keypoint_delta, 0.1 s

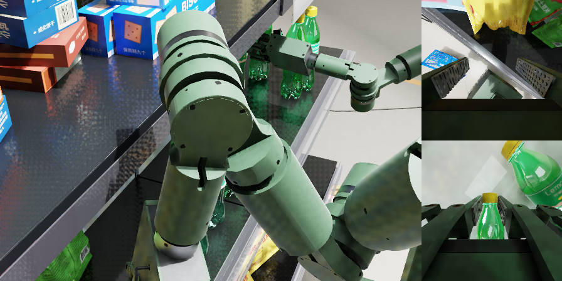R 41 494 1205, -86 -5 50, 29 77 57, 29. L -75 515 340, -22 97 11, -24 -16 96, 85. Camera 685, 0 55 84, 100 0 0

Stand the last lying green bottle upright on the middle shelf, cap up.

R508482492490486453483448472
